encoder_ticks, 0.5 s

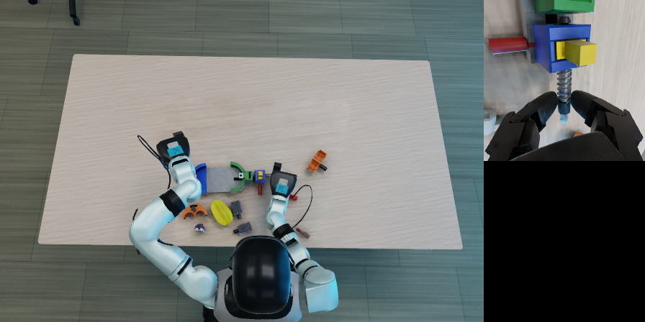R joints -37 5 20 41 -72 40 -30, 366 -73 50, 46 0 -89, 88 6 46, 15, tips -10 71 124, -9 93 122, -47 42 56. L joints -110 72 -94 -10 -14 71 -17, 351 232 256, -1 0 -100, 98 19 -1, 94, tips 19 25 124, 20 136 130, 46 40 54. Camera 59 57 1200, 30 0 -95, 3 -100 1
1623,2100,2274,2520,1232,2508,1705,15,-10,71,124,-9,93,122,-47,42,56,794,2872,982,1933,1883,2851,1852,94,19,25,124,20,136,130,46,40,54

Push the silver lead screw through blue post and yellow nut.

1619,2090,2271,2521,1238,2478,1706,0,-10,71,124,-9,93,122,-47,42,56,794,2872,982,1933,1883,2851,1852,94,19,25,124,20,136,130,46,40,54
